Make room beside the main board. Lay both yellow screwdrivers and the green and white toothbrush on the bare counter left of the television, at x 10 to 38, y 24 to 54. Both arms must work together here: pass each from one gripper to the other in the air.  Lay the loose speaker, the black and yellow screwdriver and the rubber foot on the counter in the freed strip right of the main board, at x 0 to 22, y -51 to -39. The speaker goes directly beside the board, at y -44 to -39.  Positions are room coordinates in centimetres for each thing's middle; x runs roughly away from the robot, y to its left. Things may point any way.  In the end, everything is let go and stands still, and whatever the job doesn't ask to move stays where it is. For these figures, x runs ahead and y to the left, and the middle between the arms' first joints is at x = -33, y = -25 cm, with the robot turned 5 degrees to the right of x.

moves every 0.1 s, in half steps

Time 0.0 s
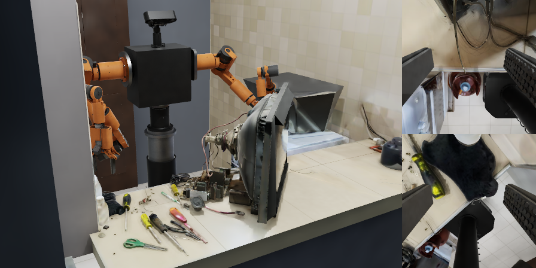C520 R402684630502600497404503529073e412666671 L579684724512596476412499452073e592665782

R528506508 L478500491497488510495
R551510511 L456500481494474520495
R587516523 L423502466491458534487
R613522530 L401502457488446544490
R624524539497488501500 L386504455489440546487
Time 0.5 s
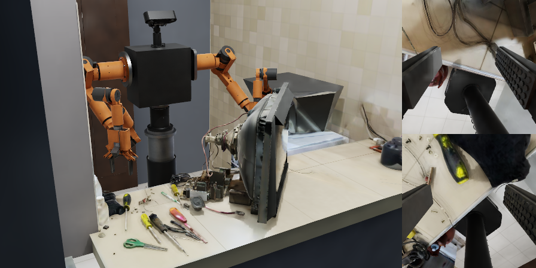C520 R422688637502600498404503529073e423666685 L563685716496596471439474425057e580672773

R623526542495482502500 L382506458492436545493
R622528547490470502487e518516577 L376508461499432545492e392542461
R621528553488460501487e494528562 L371512466505428546500e388536468
R613530555487454502479 L369514474511428544500
R613530555486450501490 L368516480516428542500
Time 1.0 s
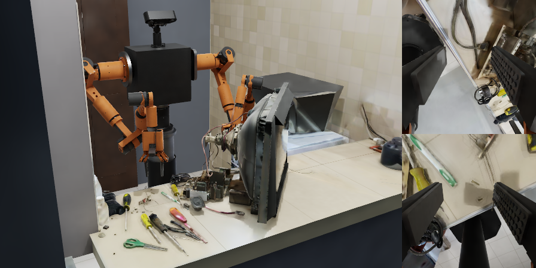C520 R454696651503599490400503497052e427670704 L531688706480591465514467406049e551682764

R607538550487452502485e478526529 L375514484519430542500e391518492
R597544542487456502491e478524520 L383514486518434539500e406514507
R556546518490474502493 L419510491511456526500
R522544498496490500500 L446506496507472517500
R506524489e482512483 L476502499504486509500e493502505
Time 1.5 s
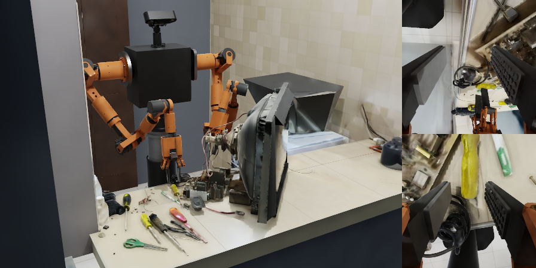C520 R470707659506599485404501472038e423675710 L509691703472590465559487420049e530685765

R502506492e489506478 L490498502e514500503
R500498491
R501498494
R502498492
R502498492
R502498492
R502498492
R502498492
R500500496
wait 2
R502514492500502500500
R504530484500504500500
